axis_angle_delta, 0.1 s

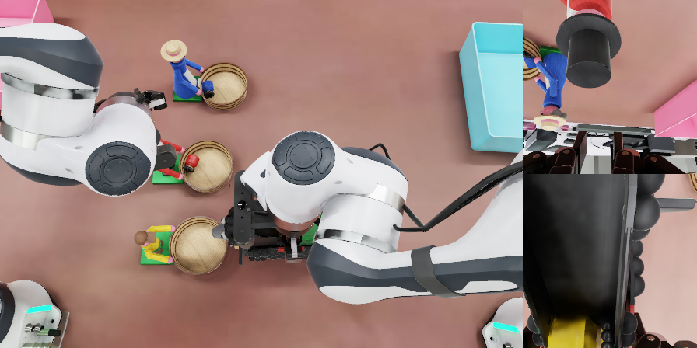R 172 -35 139, -1 0 -100, 100 7 -1, 73. L 399 281 251, 69 30 -66, -33 94 8, 25. Camera -4 -1 896, 36 3 -93, 3 -100 -2

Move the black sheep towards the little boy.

right position: 0.2 0.0 -0.8; rotation: 0.75 -0.36 -0.56 0.4; gripper: 3.2
left rotation: 0.54 0.74 -0.40 0.1; gripper: 2.4
